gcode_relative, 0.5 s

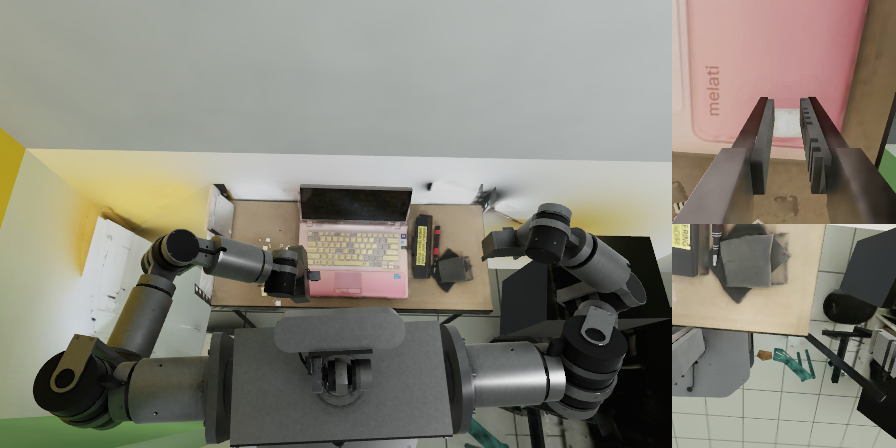R 298 -440 248, 1 1 -100, 2 -100 -1, 78. L 301 75 34, 1 -14 -99, -100 -4 0, 13. Camera -29 14 1351, 37 -3 -93, -4 -100 1

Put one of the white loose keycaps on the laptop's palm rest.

T2 G91 G1 X0.1 Y-0.5 Z-2.5 A-0.1 B0.0 C-0.1 S6.8
